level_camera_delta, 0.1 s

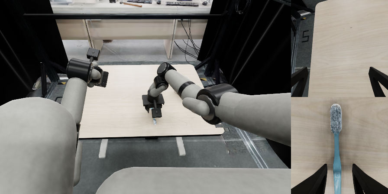R 40 594 480, -2 100 0, -99 -2 -13, 36. L -236 411 523, -18 67 72, 97 26 0, 89. Base. Camera 609, 1 72 70, 100 -1 0

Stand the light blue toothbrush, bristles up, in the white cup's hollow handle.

R500500500500500500499 L500499499500500500500 B500500500
